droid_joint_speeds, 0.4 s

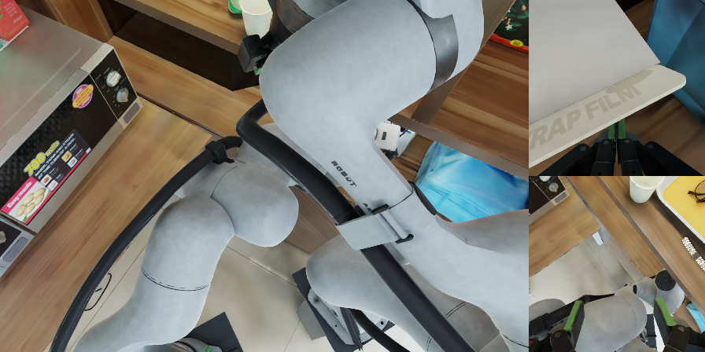R joints 2 -58 5 -124 0 91 10, 282 -175 603, 43 -3 -90, -4 -100 2, 74. L joints -49 55 -28 -90 -28 179 64, 266 -565 61, -5 -68 -73, -100 6 1, 0. Camera -64 38 1037, 38 -20 -90, -47 -88 0

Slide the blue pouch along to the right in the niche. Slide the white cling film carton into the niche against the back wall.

[0.00, 0.00, 0.00, 0.00, 0.00, 0.00, 0.00, 0.12, -0.21, 0.03, 0.21, 0.16, -0.03, -0.03, -0.21, 1.00]
